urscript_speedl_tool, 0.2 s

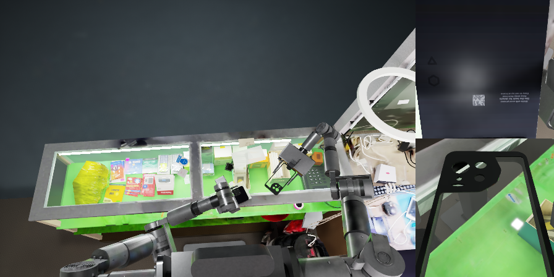R 353 1286 422, -56 56 -60, -73 0 68, 80. L 100 1294 317, 19 98 9, 40 1 -91, 80. Camera 1314, -1 90 44, 100 1 0

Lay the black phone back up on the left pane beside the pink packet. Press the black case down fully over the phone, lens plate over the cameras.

speedl(in_tool([-0.004, 0.000, 0.003, 0.00, 0.00, 0.00]), a=5) # right
rq_move(2) # right
speedl(in_tool([-0.001, 0.000, 0.002, 0.00, 0.00, 0.02]), a=5) # left
rq_move(0) # left
